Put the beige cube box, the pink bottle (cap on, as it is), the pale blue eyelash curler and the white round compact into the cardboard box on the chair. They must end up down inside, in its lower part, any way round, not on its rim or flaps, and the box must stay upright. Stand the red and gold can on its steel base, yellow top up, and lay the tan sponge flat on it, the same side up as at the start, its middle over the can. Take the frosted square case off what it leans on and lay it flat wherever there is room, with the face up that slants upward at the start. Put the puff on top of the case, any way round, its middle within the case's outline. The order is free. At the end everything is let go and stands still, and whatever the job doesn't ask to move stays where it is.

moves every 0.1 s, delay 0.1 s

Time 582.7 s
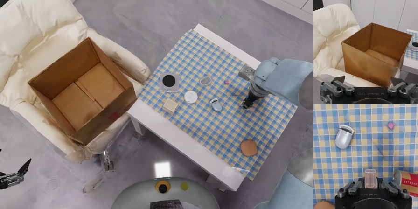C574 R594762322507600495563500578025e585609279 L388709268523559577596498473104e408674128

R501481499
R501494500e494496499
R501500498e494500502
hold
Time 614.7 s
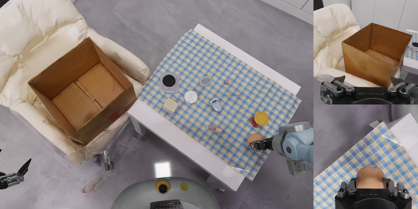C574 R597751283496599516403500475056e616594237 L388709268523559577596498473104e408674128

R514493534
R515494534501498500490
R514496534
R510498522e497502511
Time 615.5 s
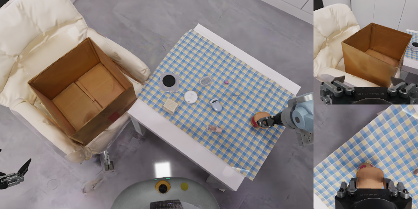C574 R605749303495598517404500473056e615597244 L388709268523559577596498473104e408674128

R504505508
R504506508
R503507507
R501507504
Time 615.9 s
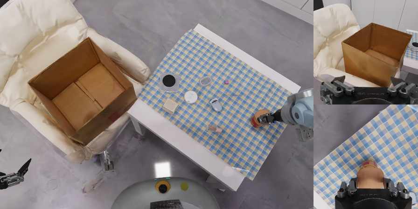C574 R606751306495598517404500472056e615599247 L388709268523559577596498473104e408674128

R501507502
R501506502
R501505502
R500505502
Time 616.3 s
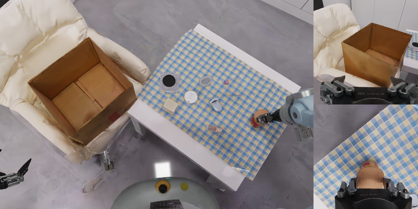C574 R606754306495599516404500472056e616601248 L388709268523559577596498473104e408674128

R501506502
R501505501
R501502501500499500531
R500500502500499500531
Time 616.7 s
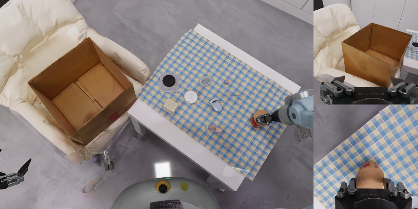C574 R606756306495599516404500472057e617602249 L388709268523559577596498473104e408674128

R500500502501500500526
R500500501501500500509
hold
hold
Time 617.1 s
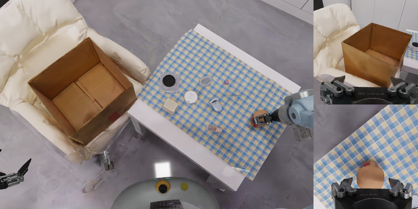C574 R606756307495598517404500472085e617602249 L388709268523559577596498473104e408674128

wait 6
R501491499
R501483498
R507470494500500500507
R513461488499500500507
R521464485500500500517
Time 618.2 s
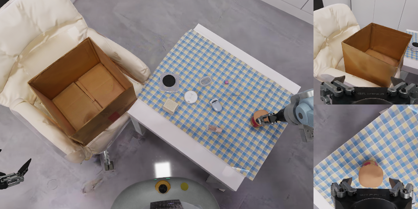C574 R608747305494598516404499472088e615597243 L388709268523559577596498473104e408674128

R524472483501500500514
R517486487500501499509
R508494495
R504498496
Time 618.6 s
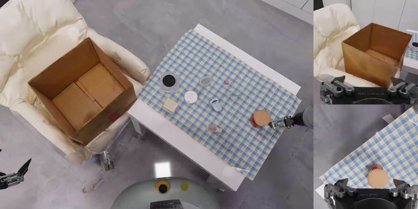C574 R615738299495598517404500472103e613590233 L388709268523559577596498473104e408674128

R505498496
R505498497
R504498498
R502499499
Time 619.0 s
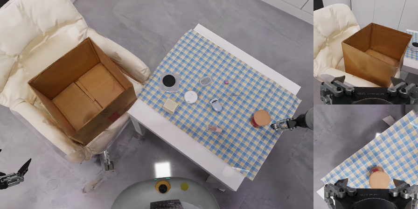C574 R617737298495598517404500472103e613590232 L388709268523559577596498473104e408674128

hold
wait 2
L502500503e498500502
L507500510501503501500e491502506
L517500521502508502500e482503514
